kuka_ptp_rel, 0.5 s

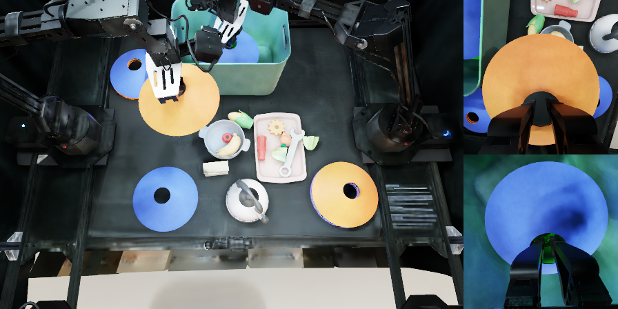R joints -28 35 -34 0 81 0, 246 16 123, 5 10 -99, 89 -45 0, 6. L joints 2 -6 -2 0 92 -7, 8 132 274, 2 -11 -99, -99 -14 0, 11. Camera -318 18 814, 31 -1 -95, -1 -100 1

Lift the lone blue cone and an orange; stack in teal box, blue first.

R: PTP_REL {A1 0.10, A2 0.46, A3 1.18, A4 -0.10, A5 -1.58, A6 0.30}
R: GRIP(0.0)
L: PTP_REL {A1 0.29, A2 0.21, A3 -0.27, A4 0.04, A5 0.07, A6 -0.15}
L: GRIP(45.4)
